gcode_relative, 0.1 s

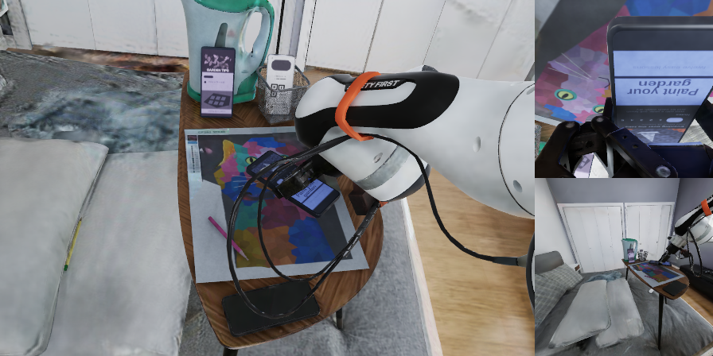R 494 25 82, 35 39 -85, -72 69 2, 77. Camera -111 202 702, 70 -15 -70, -12 -99 10

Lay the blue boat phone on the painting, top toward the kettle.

G91 G1 X19.1 Y-5.6 Z-4.5 A0.0 B0.2 C-5.4 S64.7
